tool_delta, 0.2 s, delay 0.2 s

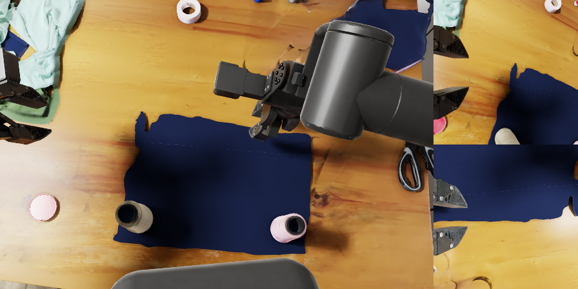R 95 772 251, -19 98 6, 19 -3 98, 30. L -291 681 222, 38 92 12, 21 4 -98, 46. Camera 845, 2 97 25, 100 -2 0

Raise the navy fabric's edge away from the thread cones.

R518502507502496493501 L500506499495495505499
